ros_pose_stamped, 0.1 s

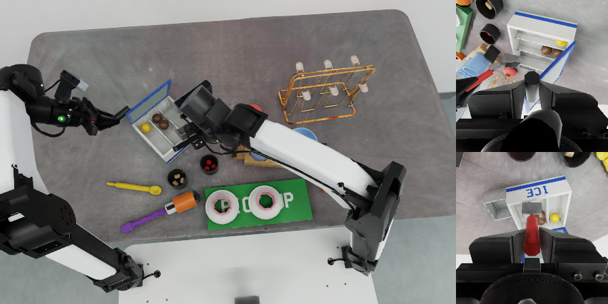R 325 96 176, 39 40 -83, -52 84 15, 17. L 365 297 196, 19 -63 -75, 72 61 -33, 17. Camera 35 33 796, 35 -2 -94, -8 -100 -1
right_pose: {position: {x: 0.3251, y: 0.0955, z: 0.1762}, orientation: {x: -0.243, y: 0.925, z: 0.148, w: 0.251}}
right_gripper: {position: 0.0170}
left_pose: {position: {x: 0.3648, y: 0.2972, z: 0.1960}, orientation: {x: 0.345, y: 0.870, z: -0.276, w: 0.219}}
left_gripper: {position: 0.0172}

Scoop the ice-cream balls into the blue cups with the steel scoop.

right_pose: {position: {x: 0.3392, y: 0.1237, z: 0.1684}, orientation: {x: -0.285, y: 0.907, z: 0.179, w: 0.252}}
right_gripper: {position: 0.0004}
left_pose: {position: {x: 0.3650, y: 0.2971, z: 0.1960}, orientation: {x: 0.346, y: 0.870, z: -0.275, w: 0.219}}
left_gripper: {position: 0.0112}
